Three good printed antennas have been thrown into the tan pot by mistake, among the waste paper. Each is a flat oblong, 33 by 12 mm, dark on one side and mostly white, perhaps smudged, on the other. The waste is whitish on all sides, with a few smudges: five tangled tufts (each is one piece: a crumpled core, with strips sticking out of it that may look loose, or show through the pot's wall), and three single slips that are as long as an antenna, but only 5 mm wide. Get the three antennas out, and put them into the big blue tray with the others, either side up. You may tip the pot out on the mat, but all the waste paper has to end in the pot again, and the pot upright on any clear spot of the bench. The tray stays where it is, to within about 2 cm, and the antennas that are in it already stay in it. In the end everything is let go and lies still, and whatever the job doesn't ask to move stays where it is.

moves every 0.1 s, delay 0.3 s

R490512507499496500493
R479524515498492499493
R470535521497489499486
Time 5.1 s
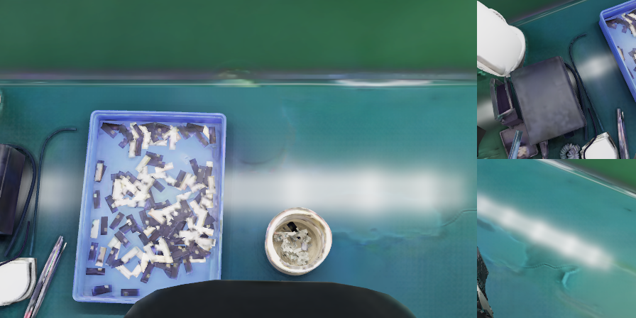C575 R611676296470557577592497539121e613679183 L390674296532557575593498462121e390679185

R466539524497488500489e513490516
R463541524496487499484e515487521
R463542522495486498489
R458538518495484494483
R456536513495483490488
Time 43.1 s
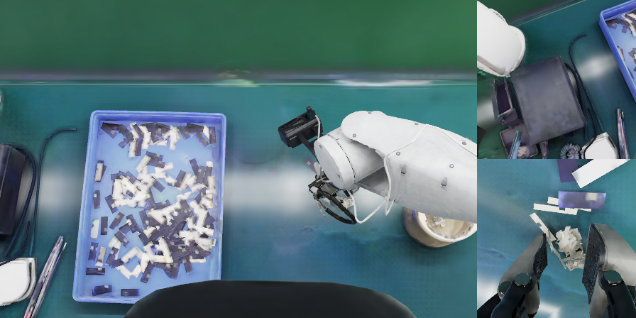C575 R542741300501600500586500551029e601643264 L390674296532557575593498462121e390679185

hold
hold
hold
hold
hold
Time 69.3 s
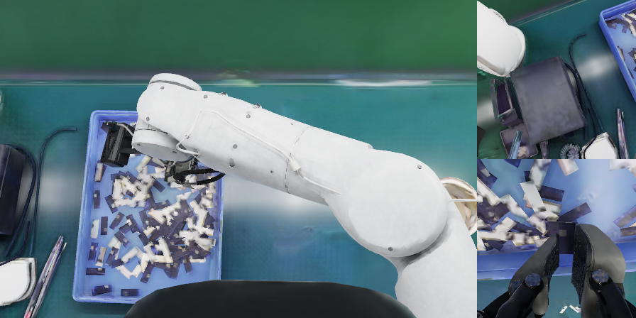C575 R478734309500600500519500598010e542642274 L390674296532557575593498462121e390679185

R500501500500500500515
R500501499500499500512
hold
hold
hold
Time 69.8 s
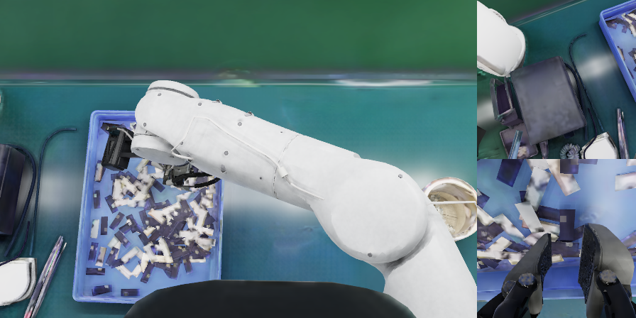C575 R477738309500600500519500598022e539645273 L390674296532557575593498462121e390679185

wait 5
R505484500
R510468500500499500500
R529466503501492500500
R546475502501486500500
R558487502500483500500
R560495501500482500500
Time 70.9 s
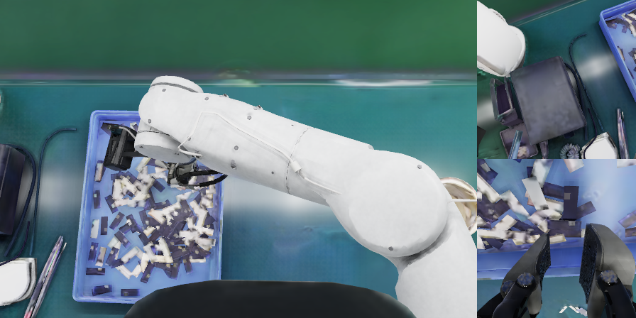C575 R481732308500600500515500599024e545641274 L390674296532557575593498462121e390679185

R561501501500482500500e557498496
R560503500500482500500e557504492
R558508498500483501500
R557511498500484500500
R559512498500484499500
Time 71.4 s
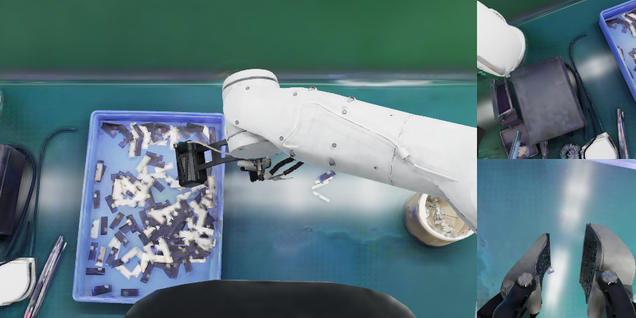C575 R510728309501600500482500598024e572633275 L390674296532557575593498462121e390679185

R558512499500484500500
R544520499499490500500e531515484
R529529498499495500500
R512519498
R504506499
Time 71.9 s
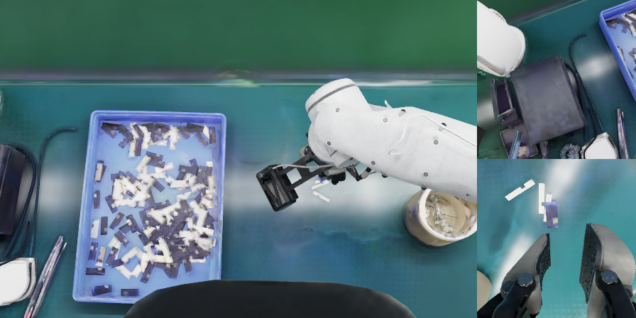C575 R539734309501600501453499588024e594635268 L390674296532557575593498462121e390679185

R499499501
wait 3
R500501501500501500500
R501504502
R501505502500502500500
R500505501e494491504
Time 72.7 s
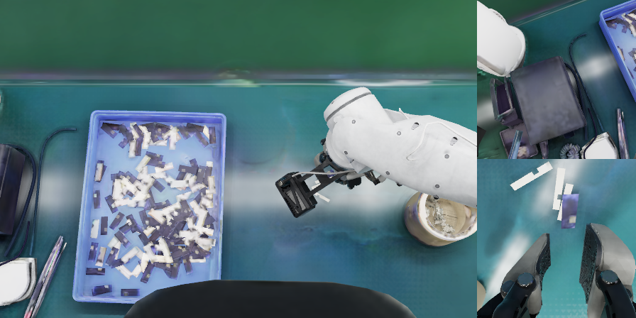C575 R544740308500600500450500587024e598640266 L390674296532557575593498462121e390679185

R500506500e493489505
R503504502
R503504502
R501505501
R500506500e493493504
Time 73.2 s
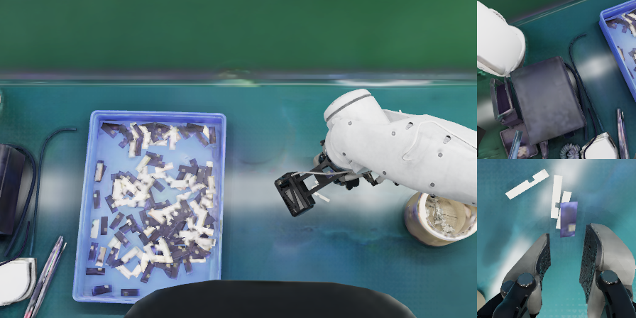C575 R544743308500600500452500588024e596638267 L390674296532557575593498462121e390679185

R500504500e492489505
R502502502
R502504501
R500500500
hold
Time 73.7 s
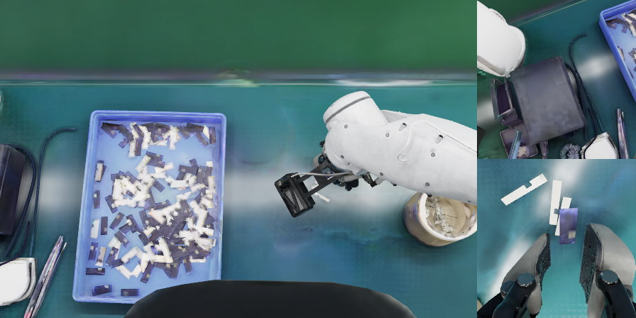C575 R544745308500600500452500588024e594637268 L390674296532557575593498462121e390679185

hold
hold
R500501500
R500502500
R500502500500500500476
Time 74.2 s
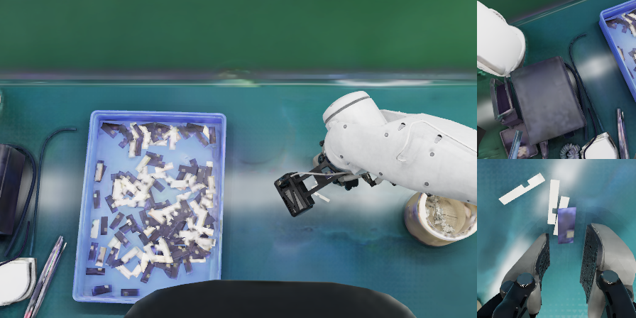C575 R544745308500600500452500588025e594636269 L390674296532557575593498462121e390679185

R500501500500500501476
R500501500500500501487
R501501500500500500494e497496501
R501501500500500500494e497496502
R501501500500500500494
R501494500
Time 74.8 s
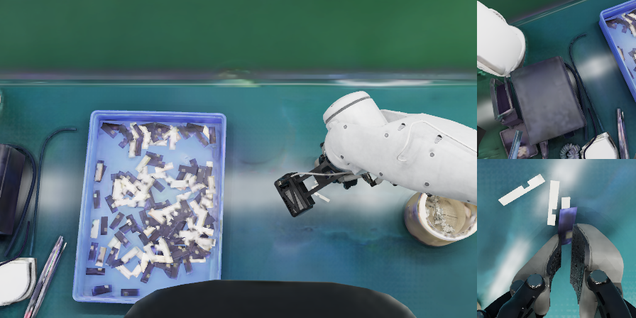C575 R544745308499600500452500588007e594636269 L390674296532557575593498462121e390679185

R501487500
R500482501
R500481502
R499488502e497487501
R499495503e496491502
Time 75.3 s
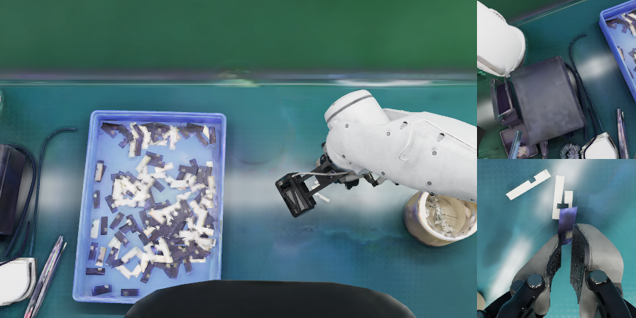C575 R544743308500600499452500588007e594633269 L390674296532557575593498462121e390679185

R500499502
hold
hold
hold
R487490502
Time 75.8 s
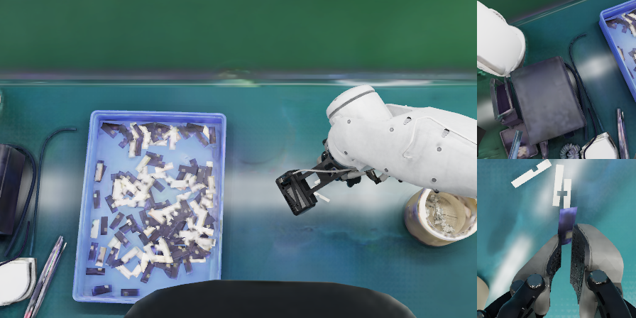C575 R544739308499600500452500588007e594630268 L390674296532557575593498462121e390679185

R475482503
R456480506
R446482508
R440484508501500500494
R441485508
R440488507
R439492506
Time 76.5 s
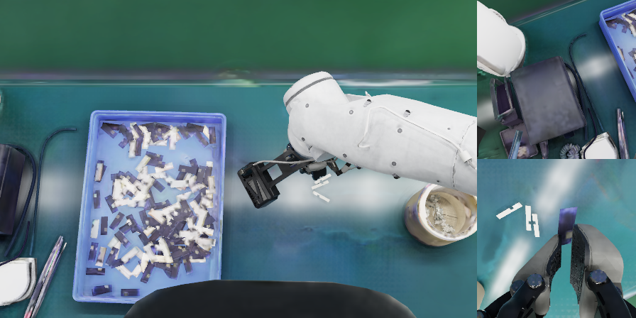C575 R526732310500600499452501588007e580627273 L390674296532557575593498462121e390679185

R439497506
R439500506500500499494e446524498
R443510505e448533494
R445519502
R465530500
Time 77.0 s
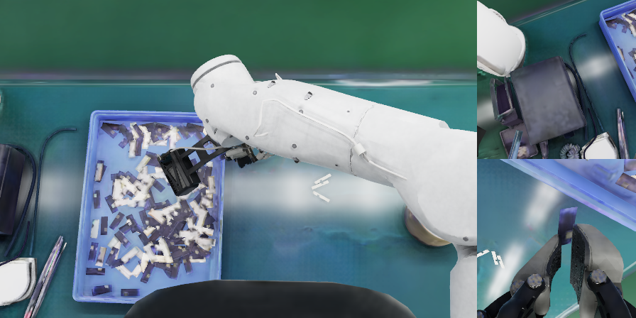C575 R496727314501600500452500588007e555629276 L390674296532557575593498462121e390679185

R482536500
R496525499
R499509497
R500501499500501500518
R500501500500501500518
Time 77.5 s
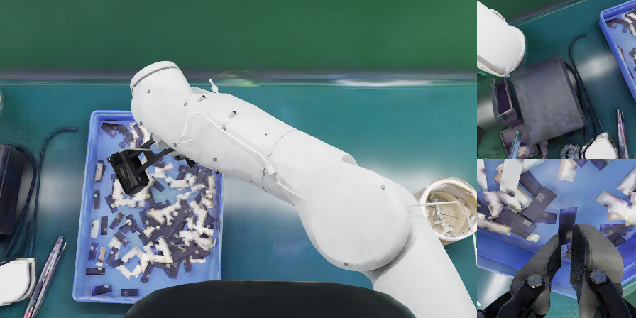C575 R477738316501600500452500588007e535644271 L390674296532557575593498462121e390679185

R501501500500500500514
hold
hold
hold
hold
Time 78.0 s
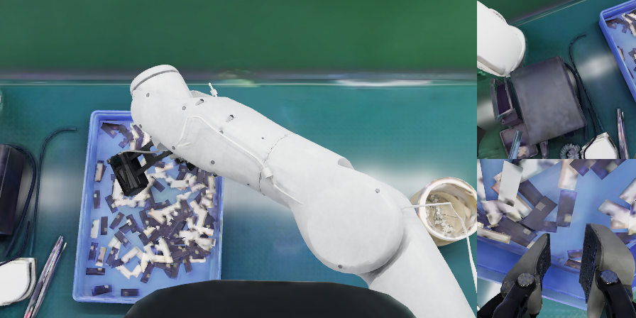C575 R477739315501600500453500588023e534645271 L390674296532557575593498462121e390679185

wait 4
R505484499
R509467499
R529465500
R545474498
R558487496e564484510
R558494494e564493504
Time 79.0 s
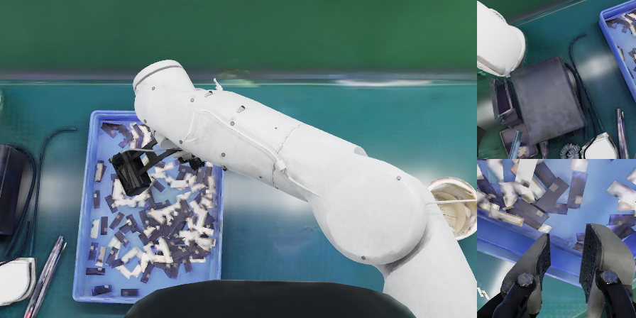C575 R479734314501600499453501588024e538641273 L390674296532557575593498462121e390679185

R558501492499501501500
R557503492
R559507493
R558510493
R558512493500501500495
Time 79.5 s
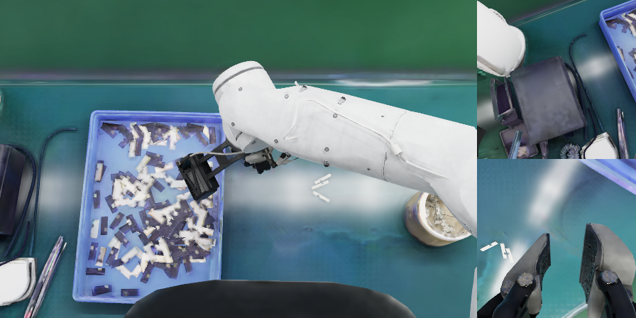C575 R509728311500600500454500589024e570633276 L390674296532557575593498462121e390679185

R558513492500501500495
R544521493
R529528495
R512519495
R505507498
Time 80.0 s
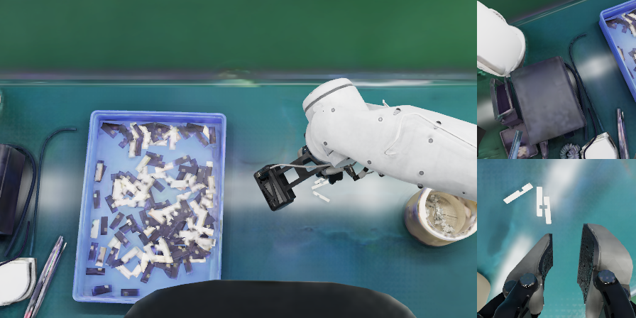C575 R535733309500600501454499589020e592633269 L390674296532557575593498462121e390679185

hold
hold
R500502501
R500504501
R500505500
R500505500e493494504
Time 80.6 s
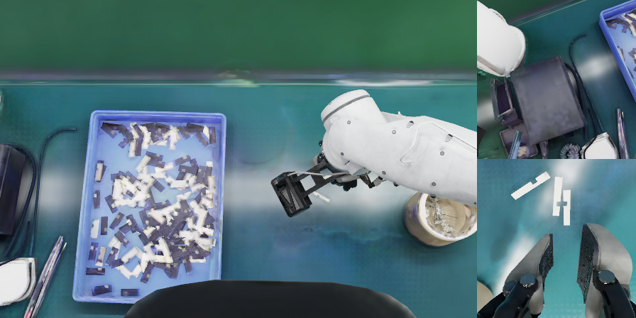C575 R543740307500600500454500589019e596637267 L390674296532557575593498462121e390679185

R500505500500499500500e492492505
R501504502
R501504502
R500505501
R501506500500499499500
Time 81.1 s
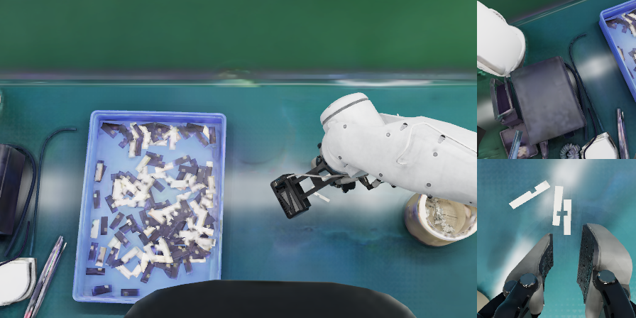C575 R542743307500600500454500589019e595636268 L390674296532557575593498462121e390679185

R501506500e492495504
R500506499e491493504
R500500500
R500500500
hold
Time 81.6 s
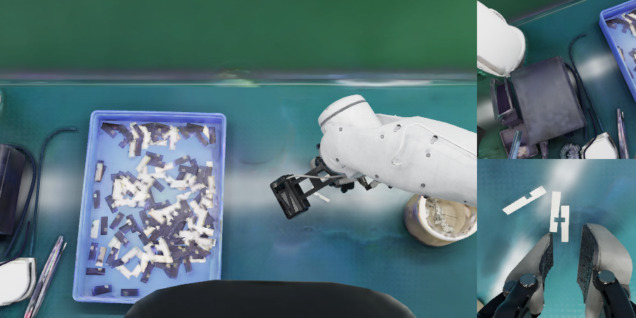C575 R542745307500600500453500588019e593636269 L390674296532557575593498462121e390679185

hold
hold
R500502500
R500502500500500500481
R501501499500500500481
R501500499500500500492
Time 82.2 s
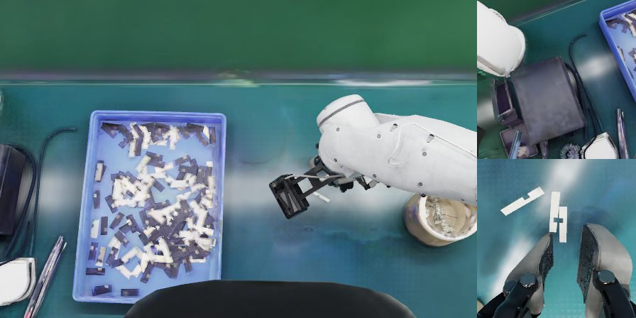C575 R542745308501600501453500588019e592635270 L390674296532557575593498462121e390679185

hold
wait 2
R501492500
R501485500
R500482502
R499482502
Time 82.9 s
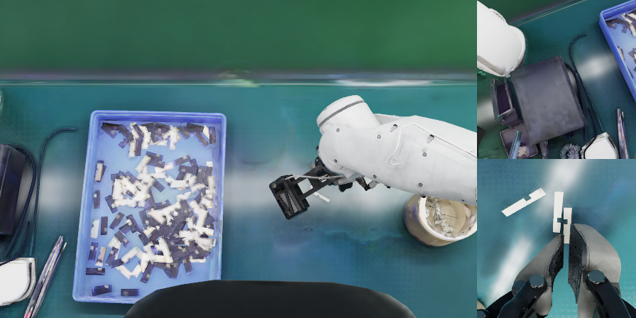C575 R542745307501600500453500588003e592634269 L390674296532557575593498462121e390679185

R499488502e498487500
R500495502e497491501
hold
hold
hold
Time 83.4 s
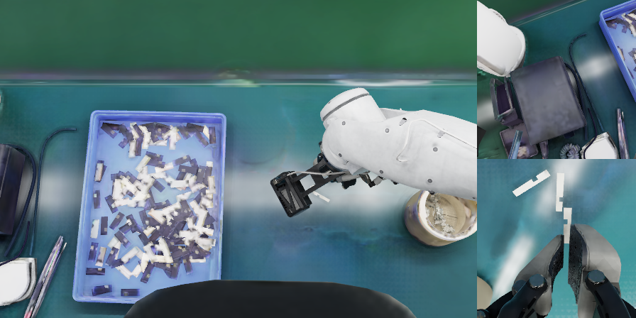C575 R542739307500600500453500588003e593629268 L390674296532557575593498462121e390679185

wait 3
R509488496
R519476491
R534467487
R542465483500501500498
R546465482
R545465481501502501498
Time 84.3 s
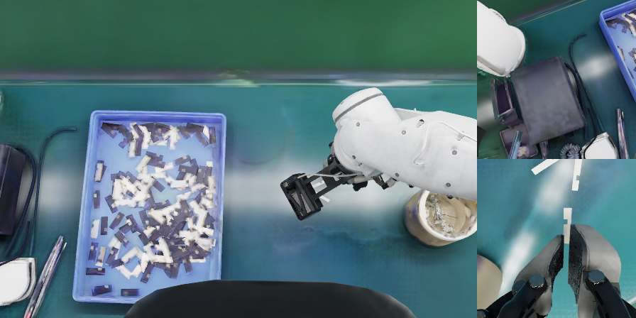C575 R547732304501600500452500588003e599625264 L390674296532557575593498462121e390679185

R548473480
R551480479e530486452
R552493477500502501498e519479457
R554500478
R535518485
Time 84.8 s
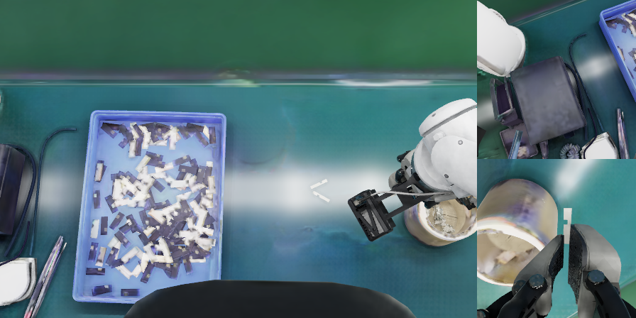C575 R571717294500600500453500588003e618618244 L390674296532557575593498462121e390679185

R514532493e497502507
R504538496e489499522
R503537496
R501523497498501499515
R501508497498501500515
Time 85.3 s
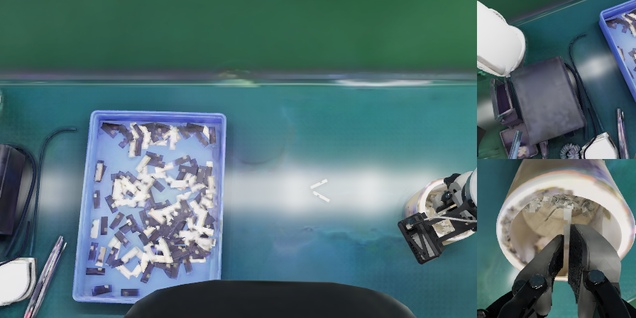C575 R587724288499600502455498589003e623614233 L390674296532557575593498462121e390679185

R501501501500500500511
hold
hold
hold
hold
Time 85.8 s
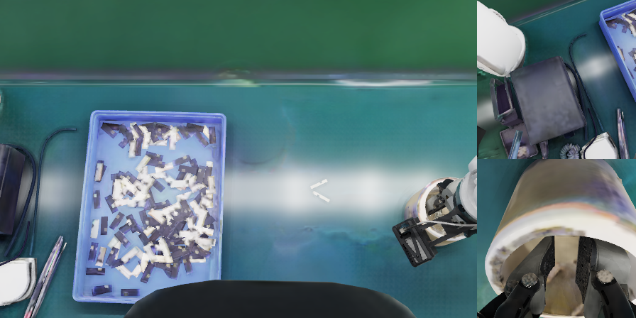C575 R588732287500600500455500589017e621615238 L390674296532557575593498462121e390679185

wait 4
R501483499
R503466499
R488459506
R475460511e480464508
R459477515501500500500e464464530
R452495518
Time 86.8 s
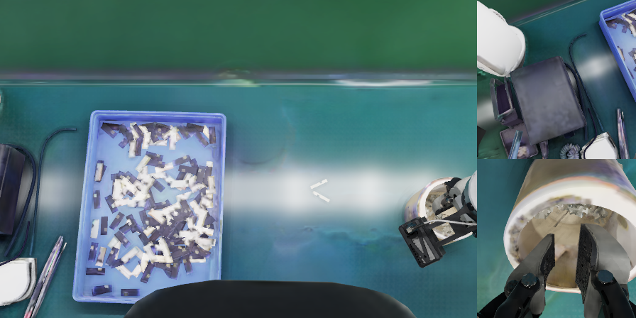C575 R588724286500600499456501590017e621612236 L390674296532557575593498462121e390679185

R448512515499500498500
R448520515
R450526513
R452530513500500500500
R453533513
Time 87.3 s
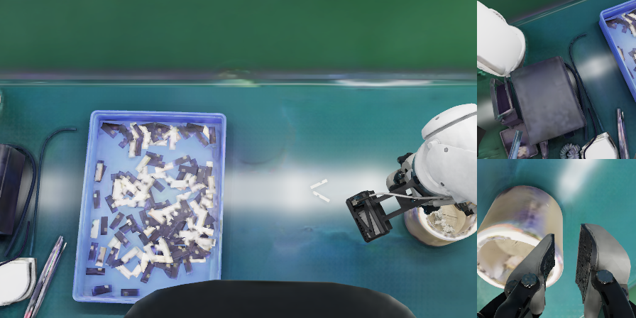C575 R565718295500600501458499591017e605603251 L390674296532557575593498462121e390679185

R453533512e466534530
R464534509499500500500e475536523
R475535505
R489522501
R496508499
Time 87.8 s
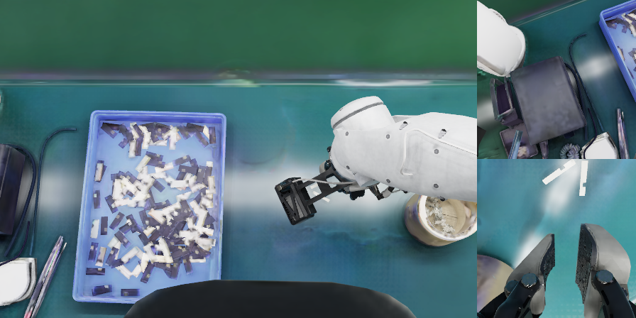C575 R542733302500600501459499591017e586613268 L390674296532557575593498462121e390679185

hold
hold
hold
hold
hold
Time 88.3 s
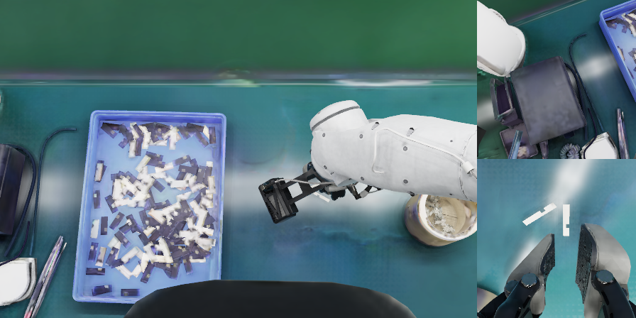C575 R538740303500600500459500591017e582620272 L390674296532557575593498462121e390679185

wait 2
R500507500
R500514500
R501513499
R502509499
R501505500
R501504500
R501503500500500499483
R501502500500500499483
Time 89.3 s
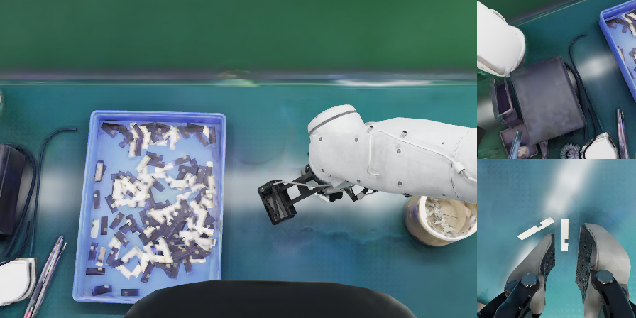C575 R537745303499600500459500591017e581623273 L390674296532557575593498462121e390679185

R501501499500500500493
hold
hold
hold
R501488499
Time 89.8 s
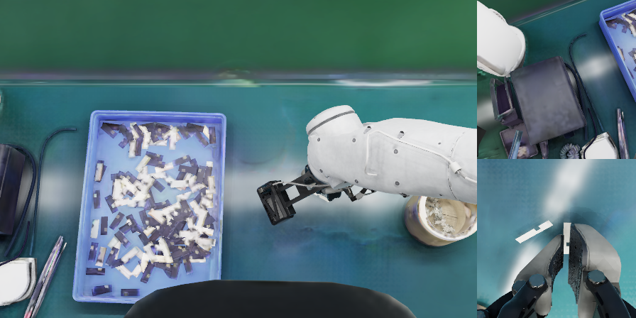C575 R537745303500600500459500591003e580624273 L390674296532557575593498462121e390679185

R501474499
R501479502
R501492503e507499498
Re506504499
hold
hold
